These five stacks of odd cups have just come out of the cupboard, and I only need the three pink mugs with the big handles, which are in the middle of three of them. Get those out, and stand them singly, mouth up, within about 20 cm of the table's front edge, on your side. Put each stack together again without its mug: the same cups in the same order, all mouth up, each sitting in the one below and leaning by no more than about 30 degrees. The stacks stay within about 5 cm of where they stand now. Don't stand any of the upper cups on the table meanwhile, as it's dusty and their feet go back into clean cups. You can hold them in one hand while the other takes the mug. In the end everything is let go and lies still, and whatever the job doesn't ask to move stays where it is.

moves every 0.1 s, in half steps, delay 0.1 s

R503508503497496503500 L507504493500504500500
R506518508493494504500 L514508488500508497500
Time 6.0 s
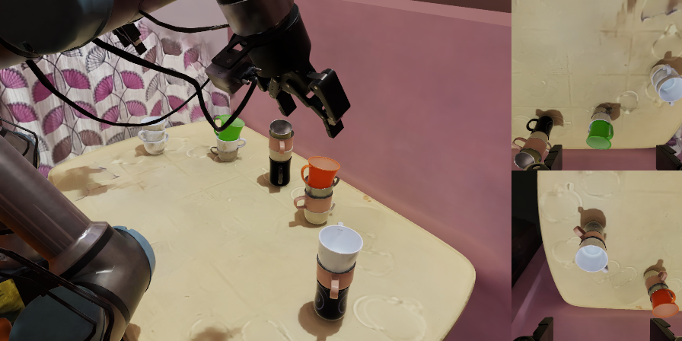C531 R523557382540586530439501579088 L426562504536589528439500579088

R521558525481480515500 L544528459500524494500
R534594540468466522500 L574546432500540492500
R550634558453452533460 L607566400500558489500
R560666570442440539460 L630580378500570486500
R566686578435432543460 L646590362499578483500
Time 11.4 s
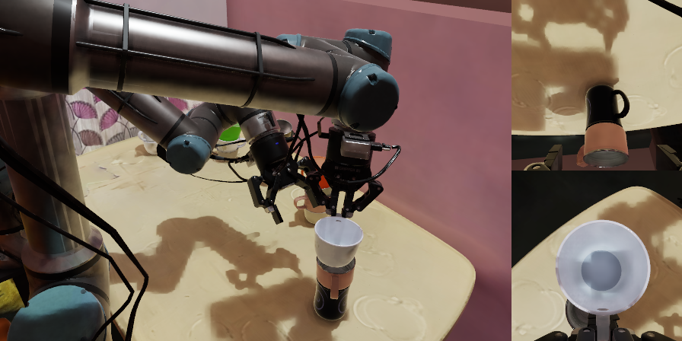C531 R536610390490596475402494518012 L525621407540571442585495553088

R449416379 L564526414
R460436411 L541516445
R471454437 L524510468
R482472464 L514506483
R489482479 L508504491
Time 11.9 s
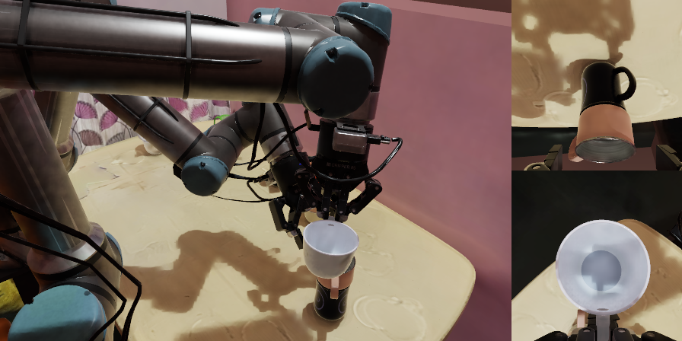C531 R530599374490596476402494518012 L534624395540571441585497553088

R494490489 L504504496
R497492494 L503502497
R497494497
R499494499
R499494499
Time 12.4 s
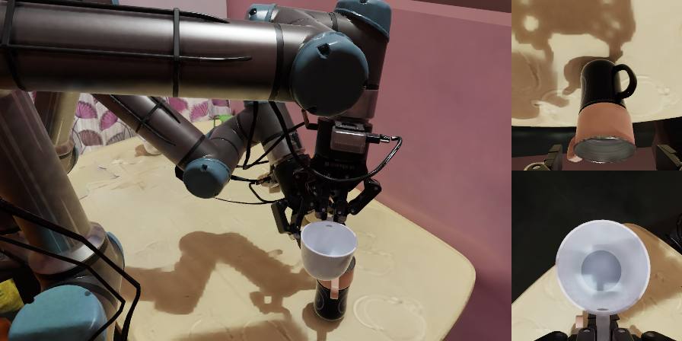C531 R529598372490596475402494518012 L535624394540571441585497553088

R500496500
hold
hold
hold
hold
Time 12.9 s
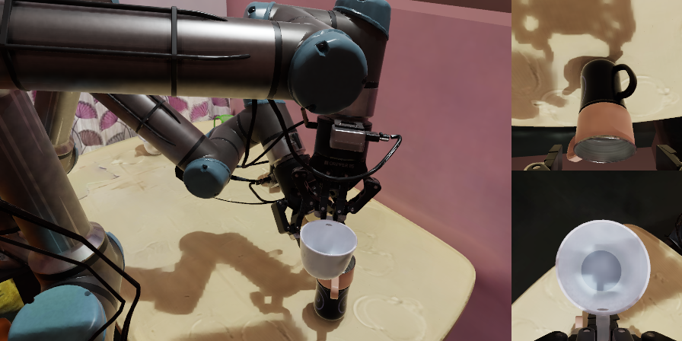C531 R529597372490596475402494518012 L535624394540571441585497553088

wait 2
L501508496
L504514490
L518534473
L528556455
L530558454
L528552458
L520536470
L513522480
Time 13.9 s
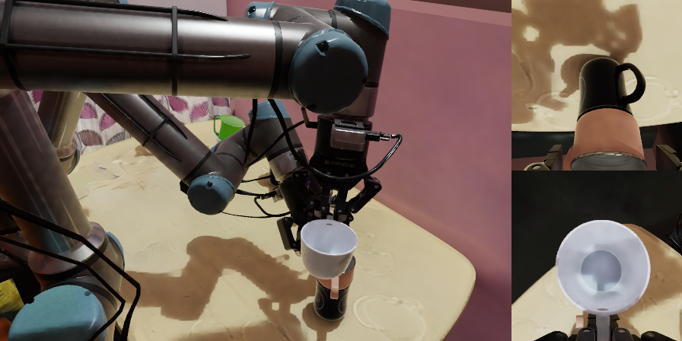C531 R529597372490596475402494518012 L538631389540571441585497553088

L508514488501500499460
L505508491501500499460
L504502496501500499460
L501496499
L500474500500500500460
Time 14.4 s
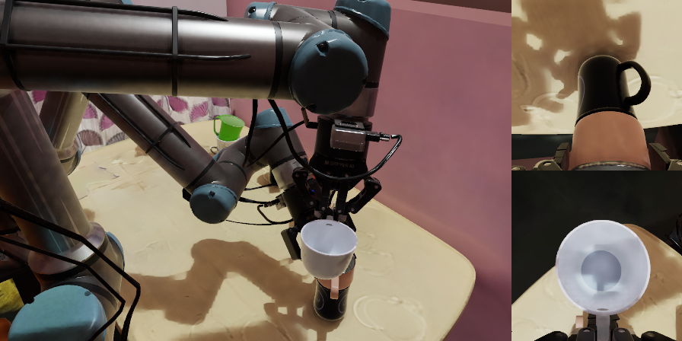C531 R529597372490596475402494518012 L539633387540571442585496553072

L499454501500500500460
L499450501500500500460
L499450501500500500460
L497462503
L497474503
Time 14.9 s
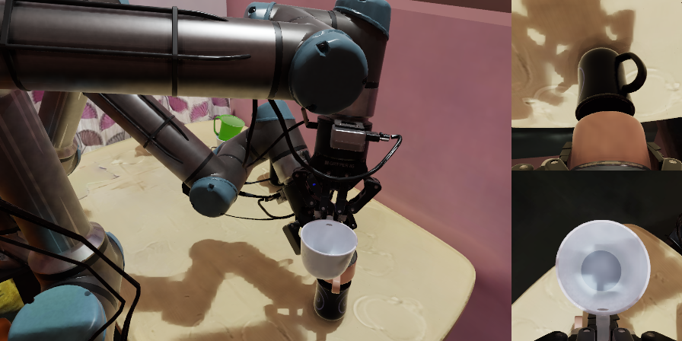C531 R529597372490596475402494518012 L540629387540571442585496553068

L497482503
L497488503
L497490503
L500492503
L500494503
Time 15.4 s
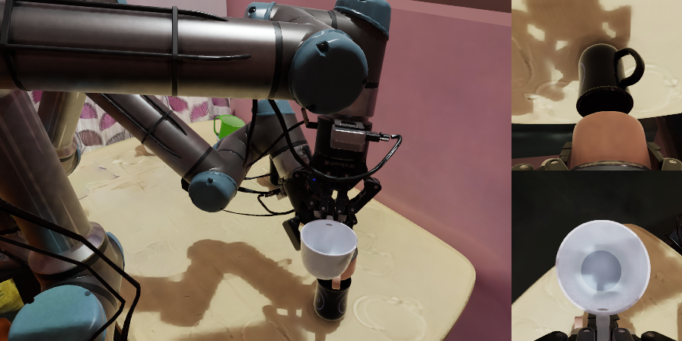C531 R529597372490596475402494518012 L539627387540571442585496553068

hold
hold
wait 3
R500502503 L493504502
R502506507 L486506503
R508524524 L448514514500508500490
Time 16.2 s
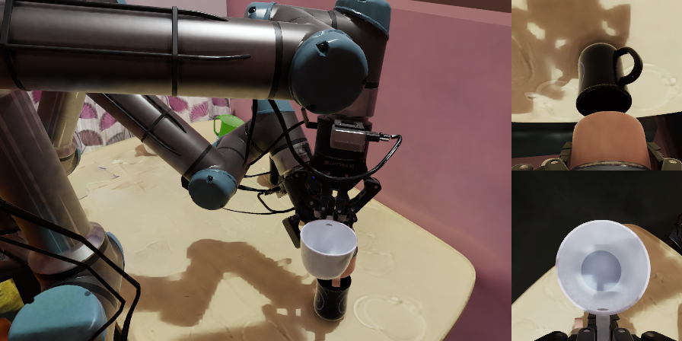C531 R529597372490596475402494518012 L539626387540571442585496553068

R514544541501500499490 L413520523499514501490
R525572567 L365530536499522501490
R533594588504500496490 L327538547500528503490
R539612605504500496490 L301544555500530503490
R542624616505500494490 L284546558500534503490
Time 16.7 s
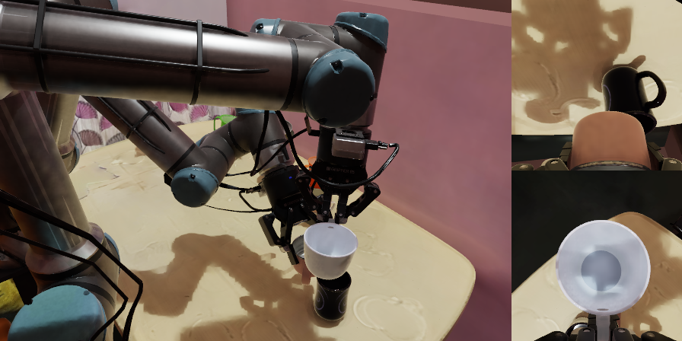C531 R531605379491597476402495518012 L525629391535571439589497546068

R542628619504500496490 L276548561500534503490
R542628619503500494490 L273548561499536504490
R534610604 L270548561499536504490
R530594588501500496490 L269550563499536504490
R519576562 L269550563499536504490
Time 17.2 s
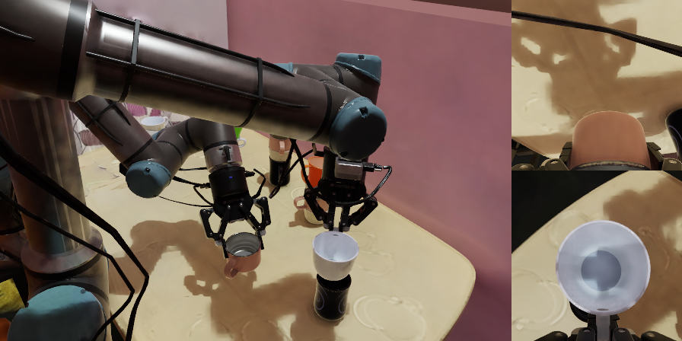C531 R538623396493597478402497518012 L492636401522571433596498529068

R514562541 L267550561499536504490
R509554522 L277552560499534504490
R505550513 L285554557499532504490
R502540507 L326562545500526503490
R500528503 L362570536499520501490
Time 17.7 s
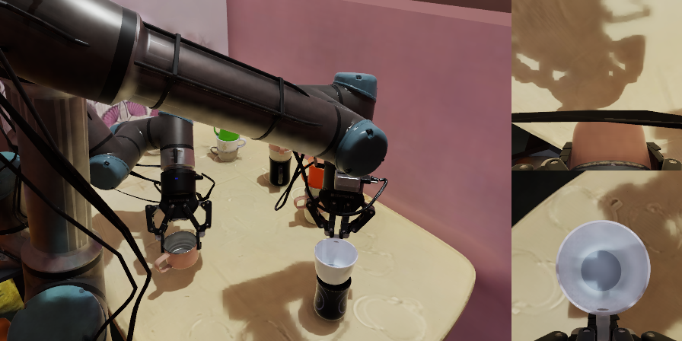C531 R540632402494597478402498518012 L458644410508571430599500511068

R500518503 L410570523499514501490
R500510500 L444566513499508501490
R500506500 L469550507
R500504500 L483536503
L490522502
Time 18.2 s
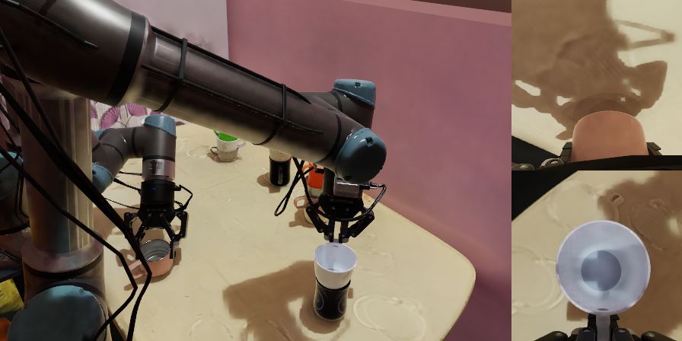C531 R540634402494597478402498518012 L445653413503571430600501504068

L494512500
L497508500
L497504500
L497504500
hold
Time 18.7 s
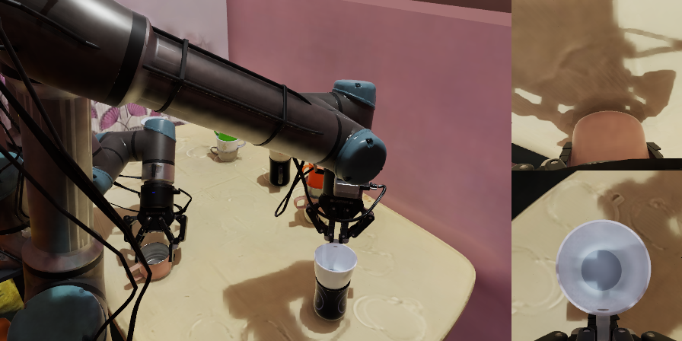C531 R540635402495597478402498518012 L444655413502571430600501504068

hold
hold
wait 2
R500500500500500500524 L500500500501500499520
R500502500500500500524 L500500500501500499520
R499500501500500500524 L501500501501500499520
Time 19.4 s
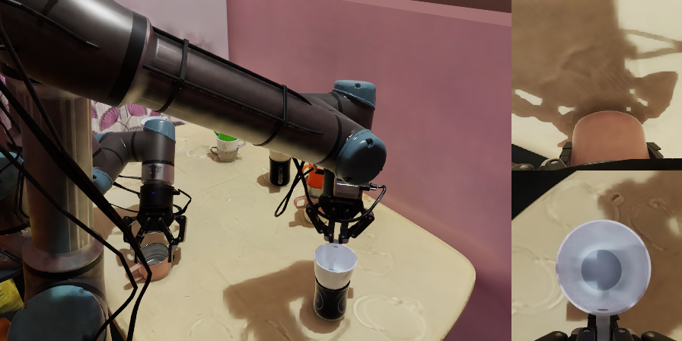C531 R540635402494597478402498518012 L444655413502571430600501504068

R499498501500500500524 L501498501500500500520
R502474507500500500515 L502480521500500500519
R505450515 L500462538
R527434553500510500500 L519440564500490500500
R548426589501520499500 L535426582500482500500
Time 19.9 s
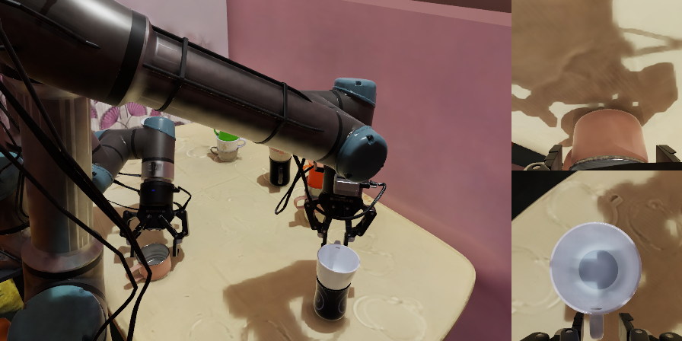C531 R540633403494597478402498518036 L444654416502571430600501504088

R577446646500538500500 L575418601500460500500
R600466695497554500500 L610414614500444500500
R603484723497568500500 L640410626500428500500
R600496739496576502500 L657410634499418499500
R578504730496582502500 L669408639500412497500
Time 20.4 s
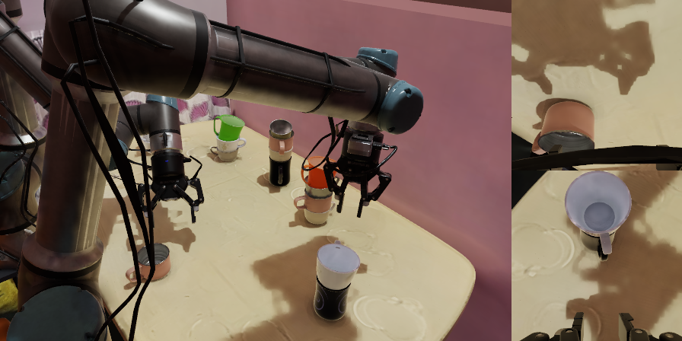C531 R552625425490597479408498538036 L456642430517572432597501525088

R560508720496584502500 L673408643500410497500
R529510697494584500500 L677408644500408497500
R507510679494584500500 L677406644499408499500
R482508648494578500500 L677406644499408499500
R466506621496572502500 L676406646499408499500
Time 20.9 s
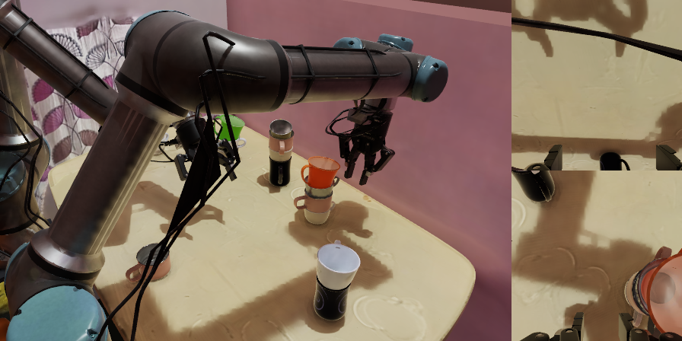C531 R560626457481597484433499574036 L482628451546572448575500566088

R467504585497554500500 L676408646499408499500
R472502556497538500500 L676408646500408497500
R483502533500524500500 L659416632500416497500
R491502519500512500500 L642424617500426497500
R496500510500506500500 L605444584499446499500
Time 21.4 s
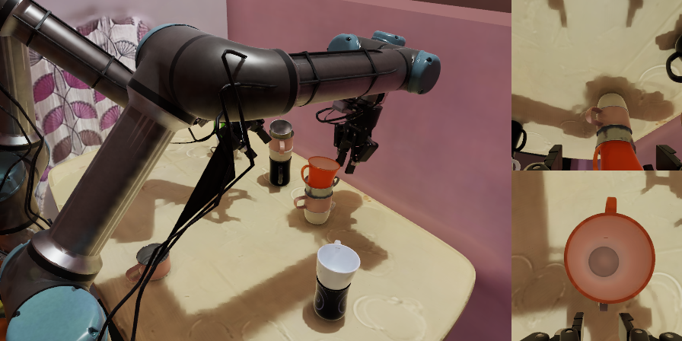C531 R555627470477596488455501589036 L508615473565571475536499593088

R499500504 L570464557499464499500
L541480533500478500500
L522492518500488500500
L512498508
L506500503
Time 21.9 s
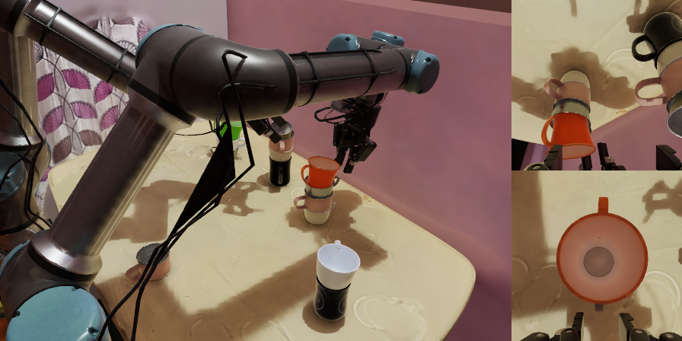C531 R555627470477596488456501590036 L519609481570571488518499598088

hold
hold
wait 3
R499510499
R496518496
R488546492501502501500
